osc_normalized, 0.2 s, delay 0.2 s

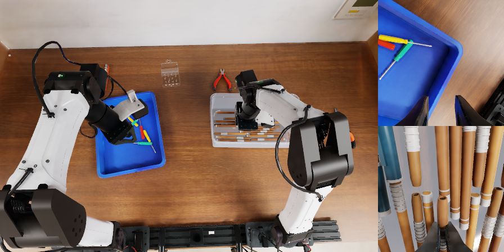R 367 -180 25, -1 0 -100, -100 5 1, 7. L 279 188 181, -12 -35 -93, -74 -59 32, 24. Camera 67 30 794, 37 -2 -93, -3 -100 1

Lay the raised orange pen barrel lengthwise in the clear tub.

[0.000, 0.000, 0.000, 0.000, 0.000, 0.000, 0.62, 0.000, 0.000, 0.000, 0.000, 0.000, 0.000, 0.48]
